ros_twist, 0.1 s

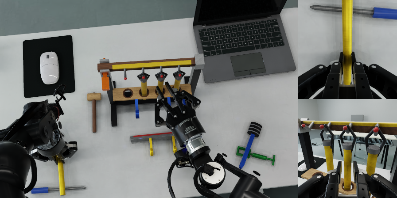R 473 -21 207, 93 37 -8, 37 -93 0, 25. L 344 297 29, -18 -1 -98, -6 100 0, 16. Camera 93 54 1212, 33 -3 -94, -9 -100 0

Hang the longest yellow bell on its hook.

right_twist: {linear: {x: -0.112, y: -0.061, z: 0.001}, angular: {x: -0.35, y: -0.19, z: 0.31}}
right_gripper: {position: 0.025}
left_twist: {linear: {x: 0.005, y: -0.044, z: 0.154}, angular: {x: -0.02, y: -0.26, z: -0.50}}
left_gripper: {position: 0.000}
